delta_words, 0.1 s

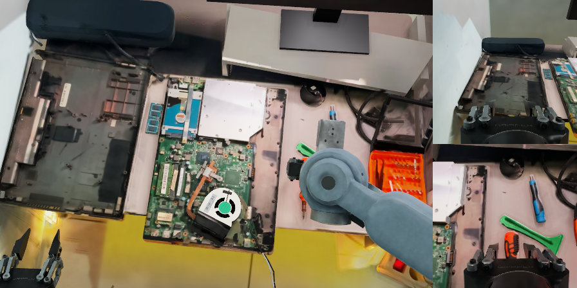R 177 1029 306, 3 94 34, 99 1 -11, 43. L -295 934 161, 3 50 87, 100 -1 -4, 49. Camera 1063, 0 94 33, 100 0 0

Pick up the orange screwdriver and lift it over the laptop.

R right 4 down 15 away 8 tipaway 0 close 1 L right 0 tipaway 0 close 1
